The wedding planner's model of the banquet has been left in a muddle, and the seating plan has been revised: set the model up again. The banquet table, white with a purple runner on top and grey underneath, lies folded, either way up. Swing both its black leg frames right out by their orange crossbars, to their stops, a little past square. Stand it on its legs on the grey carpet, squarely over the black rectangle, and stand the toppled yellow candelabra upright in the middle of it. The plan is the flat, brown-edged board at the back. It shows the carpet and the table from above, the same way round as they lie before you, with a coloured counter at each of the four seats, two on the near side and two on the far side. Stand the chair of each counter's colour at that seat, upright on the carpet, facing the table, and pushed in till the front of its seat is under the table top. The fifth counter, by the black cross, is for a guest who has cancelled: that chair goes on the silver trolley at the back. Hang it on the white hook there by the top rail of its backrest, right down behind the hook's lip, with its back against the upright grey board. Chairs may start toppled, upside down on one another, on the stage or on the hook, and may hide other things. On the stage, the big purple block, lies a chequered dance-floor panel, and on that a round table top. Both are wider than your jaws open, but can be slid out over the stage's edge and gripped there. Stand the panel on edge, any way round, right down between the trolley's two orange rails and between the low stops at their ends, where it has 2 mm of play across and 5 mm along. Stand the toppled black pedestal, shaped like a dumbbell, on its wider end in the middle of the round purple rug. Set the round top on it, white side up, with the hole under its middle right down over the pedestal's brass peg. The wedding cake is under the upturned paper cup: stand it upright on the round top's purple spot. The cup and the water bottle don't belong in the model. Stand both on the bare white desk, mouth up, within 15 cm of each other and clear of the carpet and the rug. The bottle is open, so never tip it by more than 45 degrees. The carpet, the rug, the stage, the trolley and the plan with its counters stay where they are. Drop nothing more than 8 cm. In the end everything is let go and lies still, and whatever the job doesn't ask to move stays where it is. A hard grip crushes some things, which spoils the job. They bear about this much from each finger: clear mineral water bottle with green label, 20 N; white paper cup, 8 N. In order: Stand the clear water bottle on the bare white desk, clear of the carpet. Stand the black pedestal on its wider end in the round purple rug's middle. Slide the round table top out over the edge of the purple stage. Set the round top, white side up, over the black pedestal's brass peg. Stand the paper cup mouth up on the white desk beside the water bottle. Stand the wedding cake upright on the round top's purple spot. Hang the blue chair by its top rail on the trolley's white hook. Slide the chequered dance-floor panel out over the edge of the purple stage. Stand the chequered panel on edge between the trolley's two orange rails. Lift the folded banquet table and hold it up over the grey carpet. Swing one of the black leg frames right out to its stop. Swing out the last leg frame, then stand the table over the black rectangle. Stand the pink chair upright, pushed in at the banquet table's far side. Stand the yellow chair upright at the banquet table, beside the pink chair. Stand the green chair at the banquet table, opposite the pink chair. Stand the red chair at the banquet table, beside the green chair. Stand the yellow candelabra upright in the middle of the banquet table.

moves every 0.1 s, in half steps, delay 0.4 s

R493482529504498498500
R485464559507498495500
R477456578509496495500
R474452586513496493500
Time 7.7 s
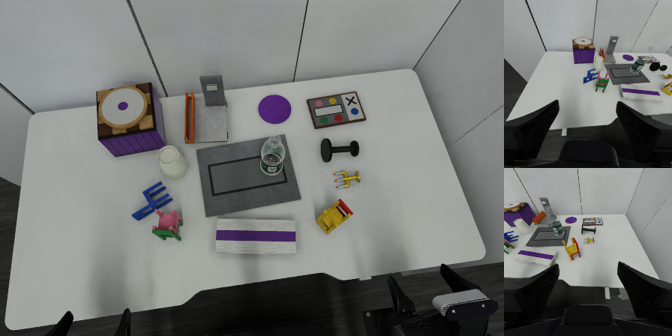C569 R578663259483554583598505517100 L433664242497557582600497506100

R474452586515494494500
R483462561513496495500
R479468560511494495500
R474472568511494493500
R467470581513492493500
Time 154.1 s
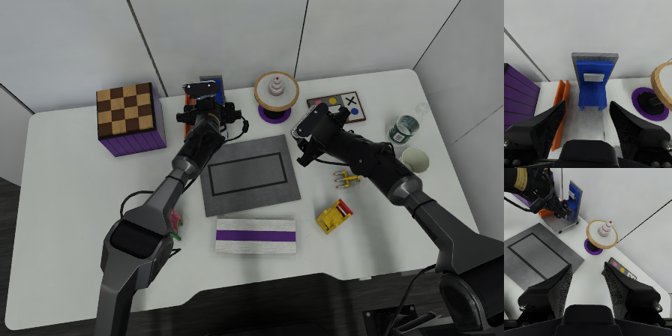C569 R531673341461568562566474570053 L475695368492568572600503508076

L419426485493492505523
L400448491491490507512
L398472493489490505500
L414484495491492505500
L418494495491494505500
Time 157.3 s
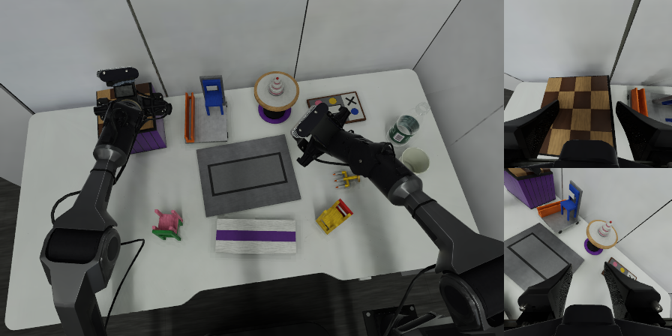C569 R531673341461568562566474570053 L426685365474575561596516522099

L484504498
L490504499
L496508498
L500512498
L500510498
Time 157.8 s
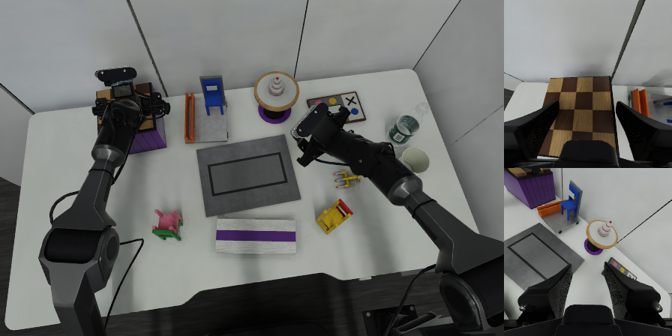C569 R531673341461568562566474570053 L425685365473574561596516522099

L500506498
L500504498
L500504498
L492504497
L486504496
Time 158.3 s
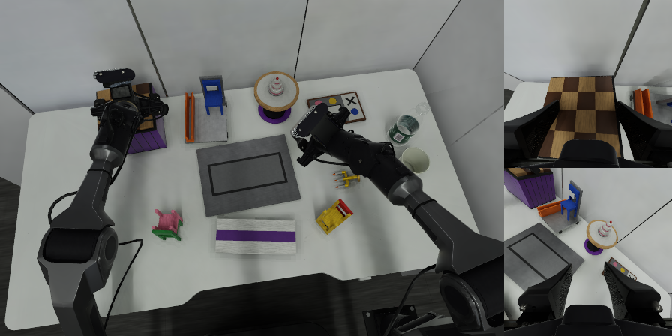C569 R531673341461568562566474570053 L424686365474574561596516522099

L474502495
L467500492
L461498490
L455498487
L455498487
L459498487
L469498489
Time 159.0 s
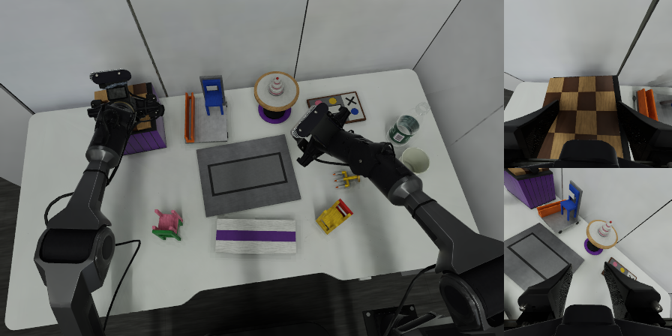C569 R531673341461568562566474570053 L421687365474574562596515522099

L481498492
L491498493
L495498493
L495498493
L503480494
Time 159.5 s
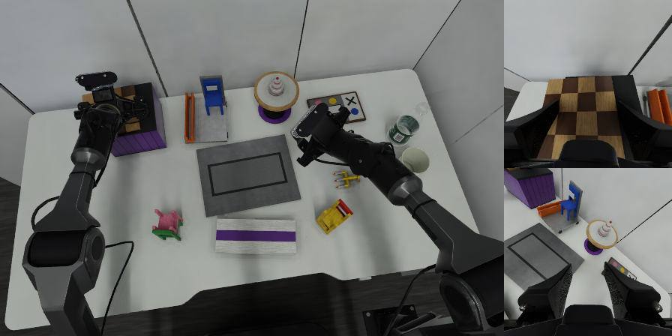C569 R531673341461568562566474570053 L414687364474574562596515522099

L508462497
L510464499
L510468501
L510476503
L510482503
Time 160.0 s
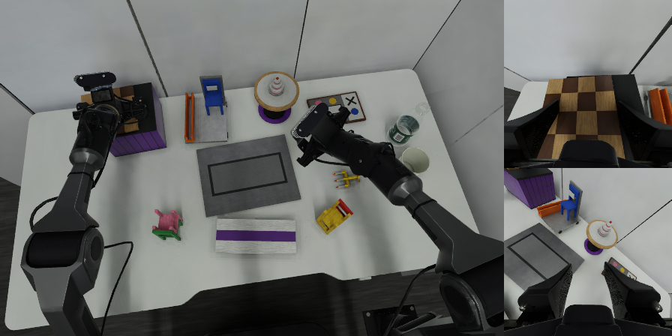C569 R531673341461568562566474570053 L413686363474575561596516522099

L510484503
L510484503
L510486503
L508488503
L504494500
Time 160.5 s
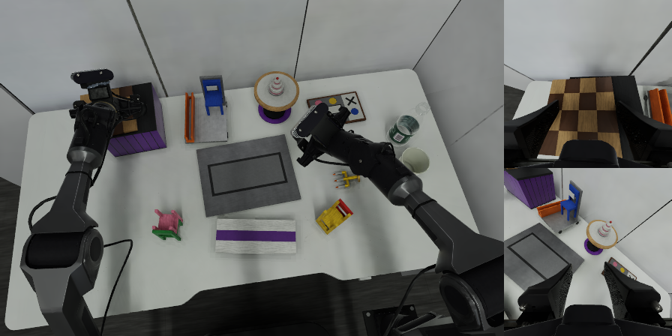C569 R531673341461568562566474570053 L413684362473576560596516523099

hold
hold
hold
hold
L471492505506492497500
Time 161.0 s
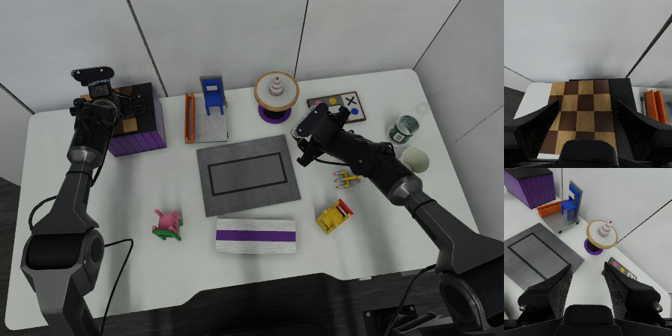C569 R531673341461568562566474570053 L414682363473575561596516523099

L445480510515484490500
L449482510515486492500
L430480512521482488500
L422482514526478487500
L432488511524482486500
L425492506524480485494
L419494505528478483494
L437494505522482484488
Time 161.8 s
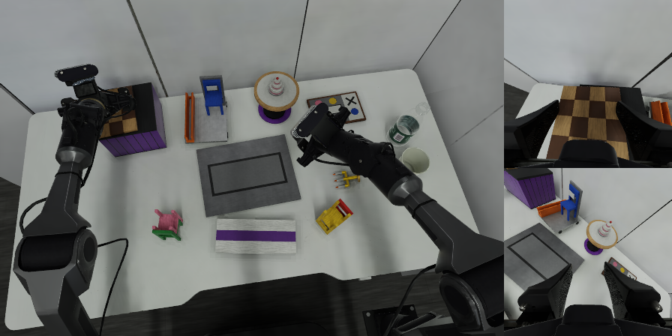C569 R531673341461568562566474570053 L406679365472571564595510531099

L433494503526482483488
L430496500528482481488
L426498498535480478488
L420496495537478474488
L428498492539480474488
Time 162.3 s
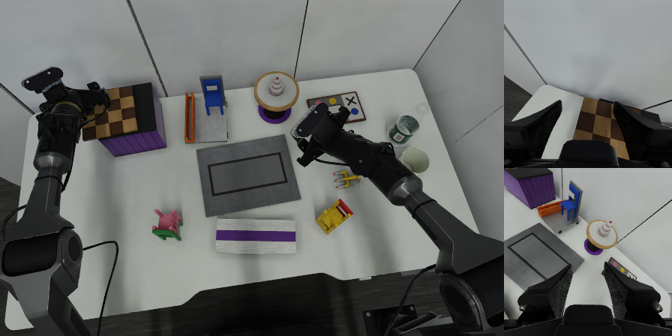C569 R531673341461568562566474570053 L393678366469563571590494544087

L437498491539484474488
L447500488537486474488
L453500487537488474488
L462502484538490470488
L468502482538490468489
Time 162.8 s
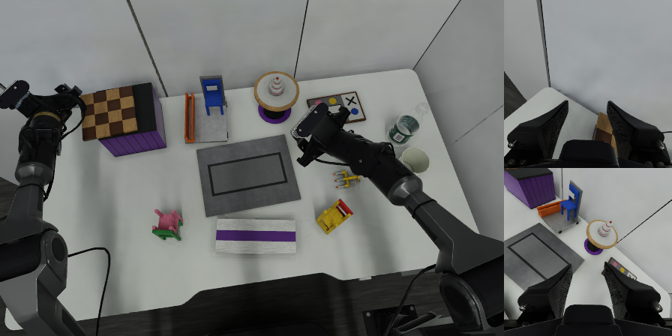C569 R531673341461568562566474570053 L379677366468552579579469552065

L474504479538492466493
L482506478536496468500
L491510475536498468500
L497512474534500466500
L509516471532504465500
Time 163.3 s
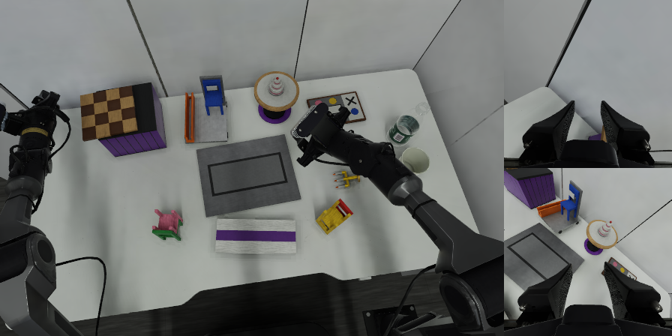C569 R531673341461568562566474570053 L372677364469539587567444549045

L517520470532506463500
L534524469528508463500
L545528471526510463500
L558534470522512460500
L566536469522514460500
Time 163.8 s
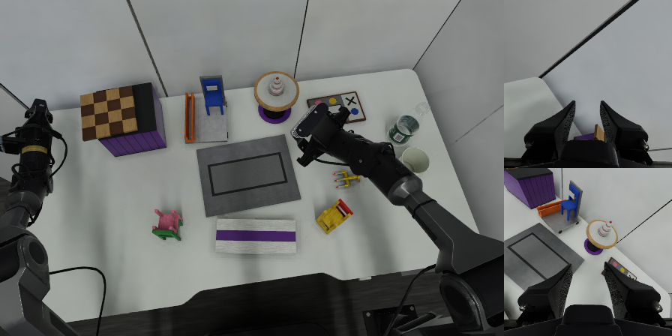C569 R531673341461568562566474570053 L372678360474523594547418533042

L572536472518516462500
L571534476514516467500
L562532481509514471500
L546528485506512481500
L539524490506510483500
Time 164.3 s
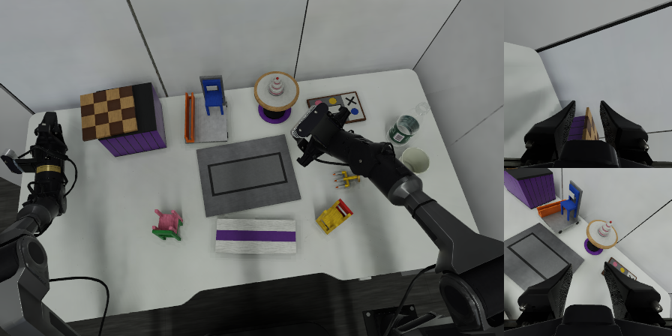C569 R531673341461568562566474570053 L380680354482512598527405517042

L535522492506510487500
L535520494504510486500
L531520495503508488500
L529520495501508490500
L529520495501508490500
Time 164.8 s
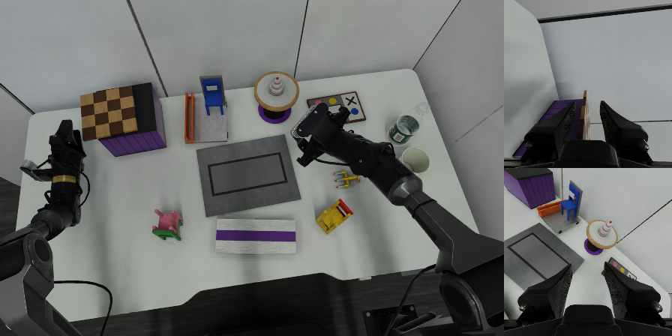C569 R531673341461568562566474570053 L391683351491506599509401507042

L527520495501508490500
L527520495503506490500
L521520494501506494500
L515518496
L509518495
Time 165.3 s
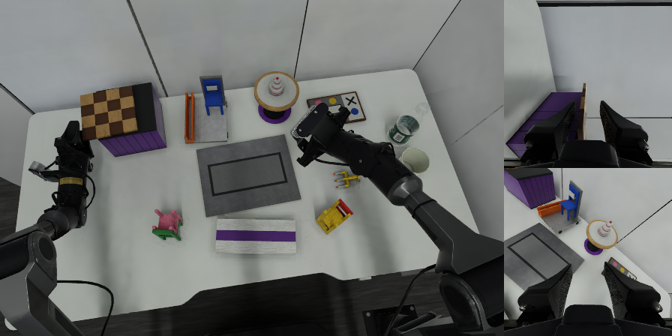C569 R531673341461568562566474570053 L396683350494503600502400504042

L507518495
L506516497
L506516497
L504516496
L504510496
L502504498
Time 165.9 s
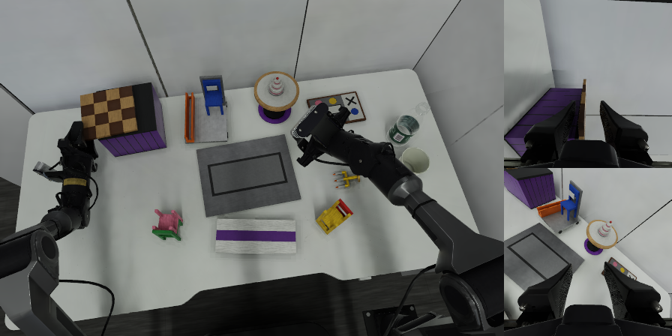C569 R531673341461568562566474570053 L398683350496502600500400502042

hold
hold
hold
L500498518
L500498534
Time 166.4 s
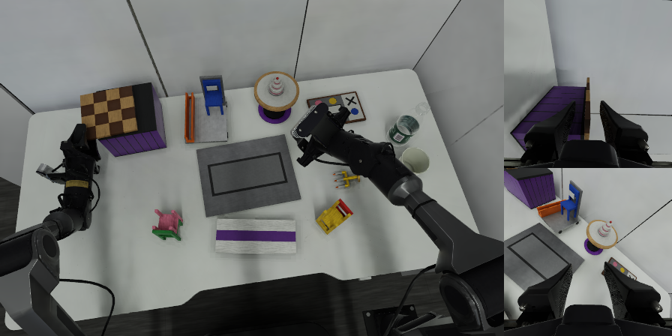C569 R531673341461568562566474570053 L399685350497503600499400503042

L499498542
L502498540
L499500526
L496500516
L495500510
L495498508
L495498506
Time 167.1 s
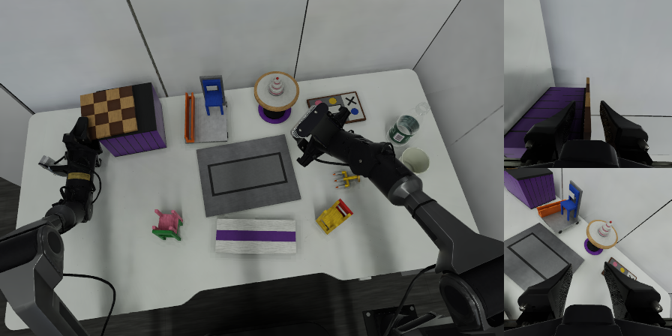C569 R531673341461568562566474570053 L400685355499503600500400503042

L495498506
L496498504498498498460
L498498504498498498460
L498498502500500500472
L500498500500500500492
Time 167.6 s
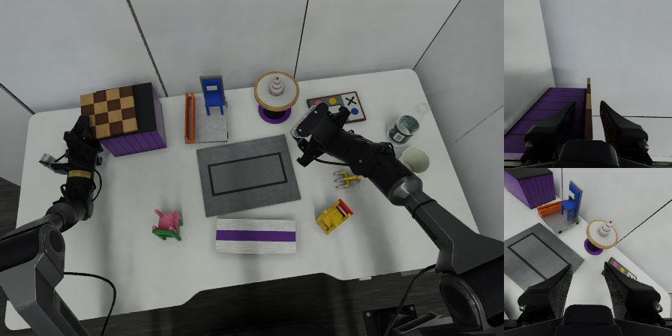C569 R531673341461568562566474570053 L399686356499503600500400503042

L500500498500500500493
L500500498500500500493
hold
L500486498
L500472498
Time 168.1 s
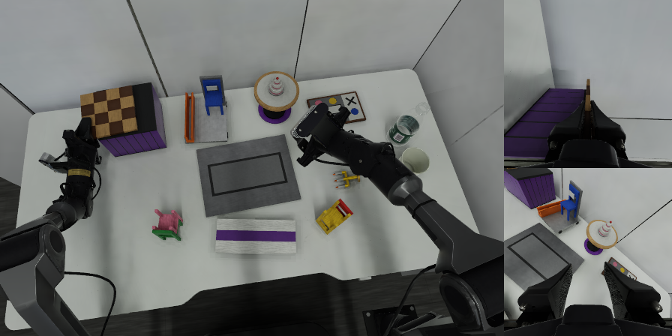C569 R531673341461568562566474570053 L399685357498504600499400503008

L500454498
L502436498
L502442498
L504458498
L506476499
L506482499
L506482499
L504484498
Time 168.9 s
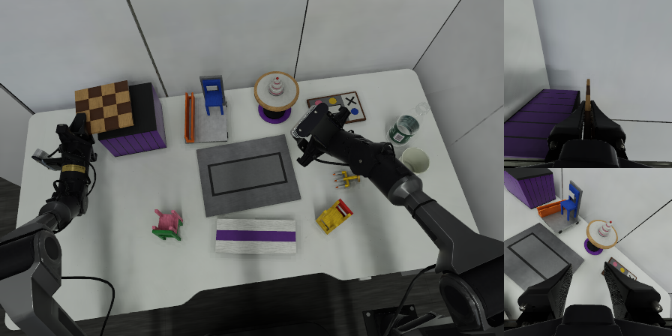C569 R531673341461568562566474570053 L398680357496505600498400505008

L504488500
L502492500
L500494500
L500496500
hold
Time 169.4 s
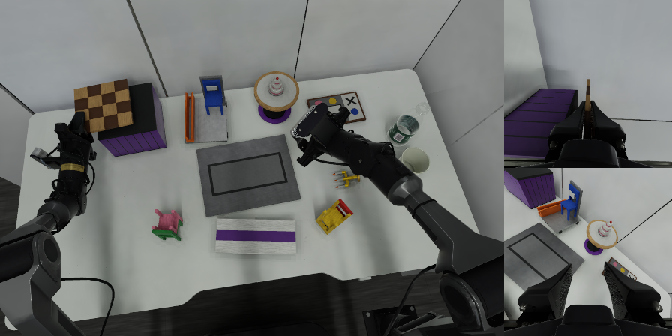C569 R531673341461568562566474570053 L399678357497505600498400505008

hold
hold
hold
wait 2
L514482485499500512493
L529462473496500522493
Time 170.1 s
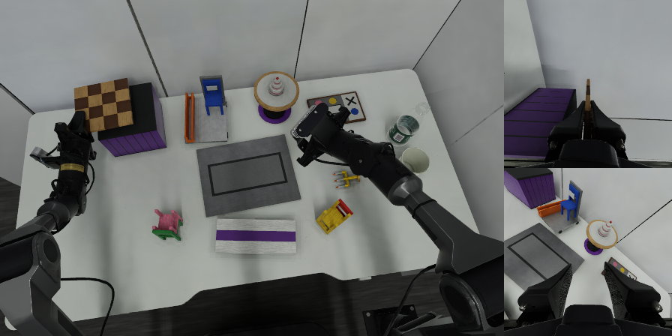C569 R531673341461568562566474570053 L399677357498504600499400504008

L548452463496500536493
L559454458495500542493
L539476470495498532493
L539486478492496533493
L542490484492496537493
L553492492491496545493
L559492498493498547493
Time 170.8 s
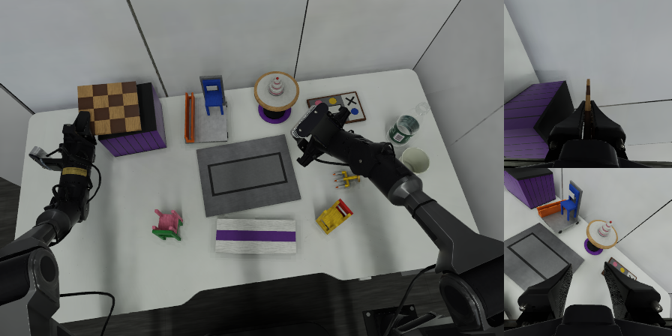C569 R531673341461568562566474570053 L406669351499504600514401504008

L557498508493498547493
L557502516493498547493
L558506524493496549493
L557504532493496549493
L556504538495496550493
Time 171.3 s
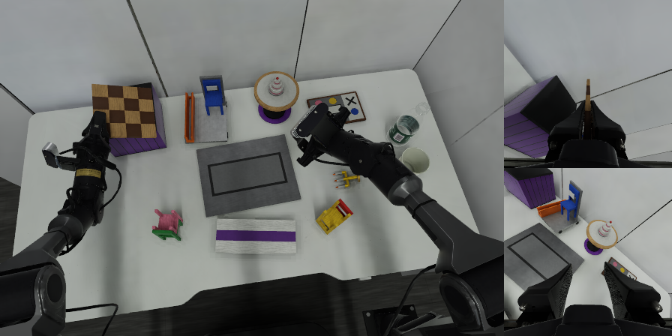C569 R531673341461568562566474570053 L418665348499506600544410506008

L556514540493498547493
L558520541491498547493
L558522543491498549493
L560520541491498549493
L560518541491498549493
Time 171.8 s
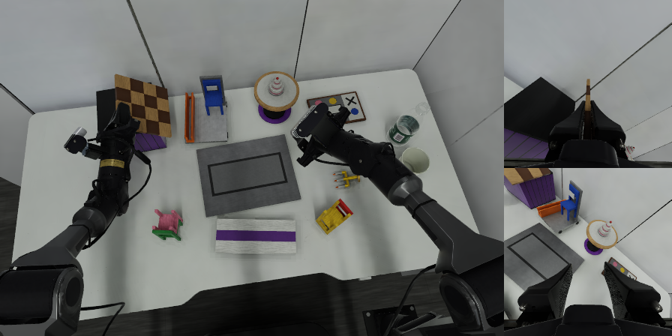C569 R531673341461568562566474570053 L431664353497507600571430507008

L560516537491498547493
L561514533491498547493
L540514522492498533493
L536514518491498531493
L534514516491498527493
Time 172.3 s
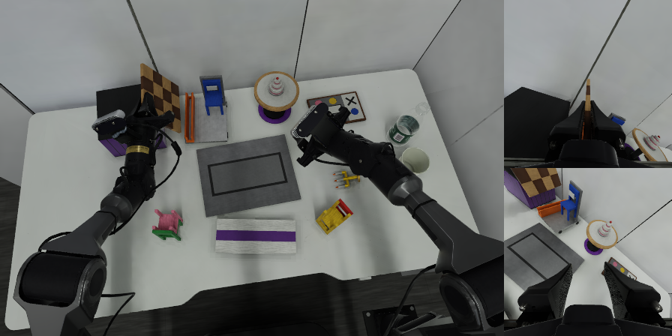C569 R531673341461568562566474570053 L443666361495509600591459508008

L536512516493498529493
L529514511494500519493
L525520509494500515493
L521524508494500513493
L521524508494500513493
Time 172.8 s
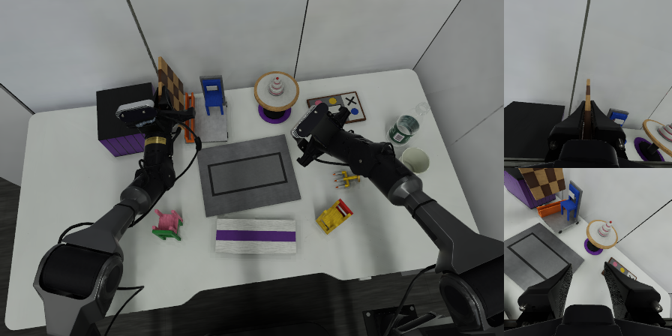C569 R531673341461568562566474570053 L451666365493510599598482509008

L521522508494500513493
L519518508495500511493
L519518506497500512493
L517518506497500512493
L511516505497500508493
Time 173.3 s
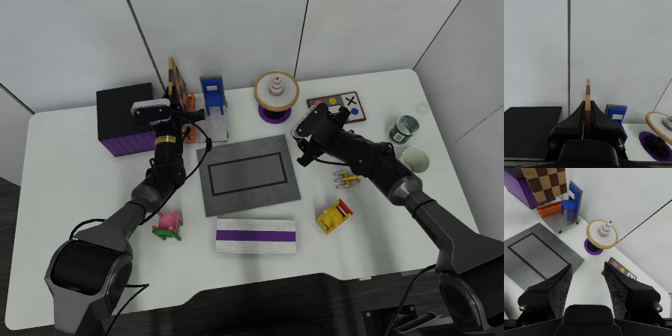C569 R531673341461568562566474570053 L455667365492511599599494509008

L508512505
L504508504
L504506504
L504506504
L504506504
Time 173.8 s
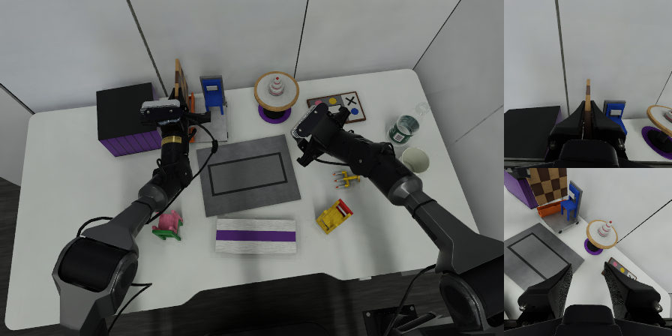C569 R531673341461568562566474570053 L458669366492511599600501508008

L504506504
L502506502
L500504502
hold
hold
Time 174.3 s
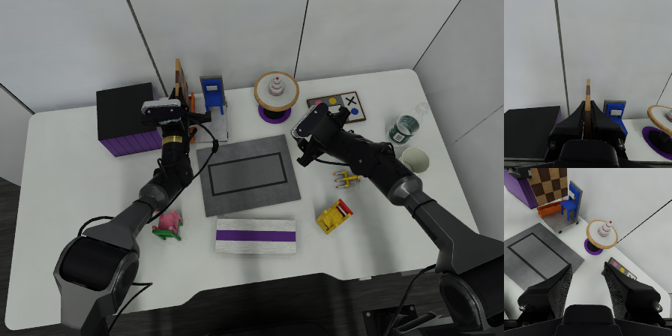C569 R531673341461568562566474570053 L458670366491511599600501509008

hold
L500502500
L500504502500500498493
L500504502
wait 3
L500502500
L500508500
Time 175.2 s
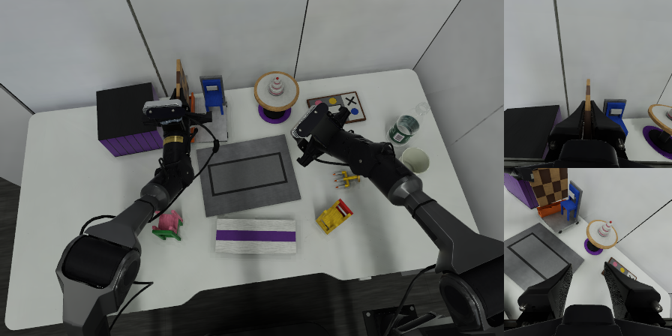C569 R531673341461568562566474570053 L458671366491512599600501509008

L500512500
L500516500
L502516500
L502516500
L502516500
L502516498
